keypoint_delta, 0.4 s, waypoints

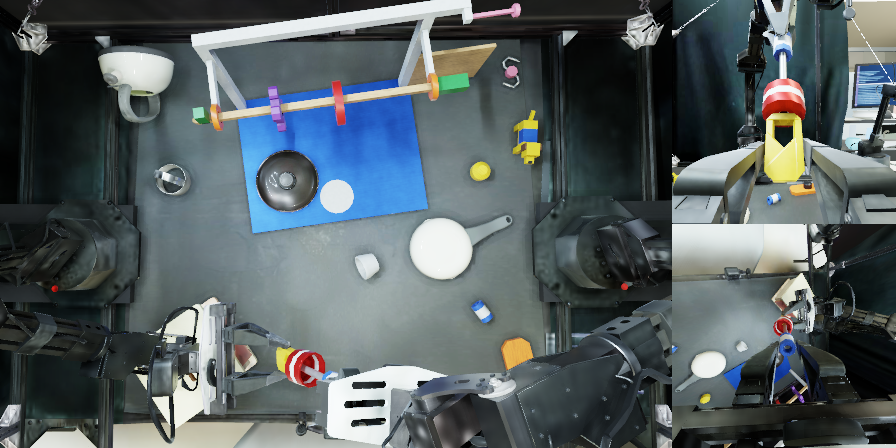R 1 501 -146, -51 84 -18, -86 -49 14, 23. L -79 626 -149, 94 -34 0, 1 1 -100, 32. Camera 870, -1 100 6, 100 1 0

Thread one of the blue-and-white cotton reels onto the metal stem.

R488518498492496504514510500 L500500500500500511500500488
